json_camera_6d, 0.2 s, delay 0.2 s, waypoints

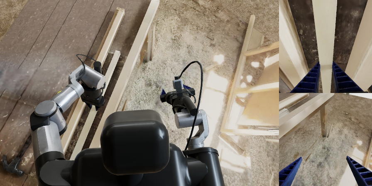R 173 -27 1250, -16 -52 84, 97 -22 6, 103. L -241 82 1299, -7 52 85, 95 29 -10, 28. Camera 1260, -1 -39 -92
{"right": {"position": [0.173, -0.027, 1.250], "rotation": [-0.150, -0.824, -0.547, 0.975, -0.216, 0.057], "gripper": 0.103}, "left": {"position": [-0.241, 0.082, 1.299], "rotation": [0.299, -0.801, 0.518, 0.951, 0.292, -0.098], "gripper": 0.028}}

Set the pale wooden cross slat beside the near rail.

{"right": {"position": [0.173, -0.027, 1.250], "rotation": [-0.150, -0.824, -0.547, 0.975, -0.216, 0.057], "gripper": 0.103}, "left": {"position": [-0.241, 0.086, 1.305], "rotation": [0.303, -0.799, 0.519, 0.950, 0.295, -0.099], "gripper": 0.050}}
